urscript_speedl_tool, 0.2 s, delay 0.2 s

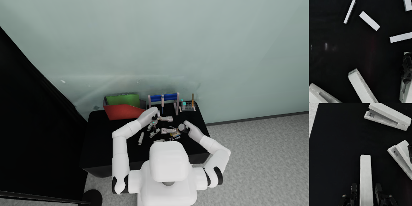R 47 1202 508, -70 71 -10, -14 0 99, 33. L -22 1168 601, -1 100 0, 14 0 -99, 45. Camera 1247, -2 79 62, 100 2 0

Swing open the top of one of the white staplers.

speedl(in_tool([0.023, 0.003, -0.036, -0.01, 0.00, 0.00]), a=5) # right
rq_move(131) # right
speedl(in_tool([0.000, 0.000, 0.000, 0.00, 0.00, 0.00]), a=5) # left
rq_move(93) # left
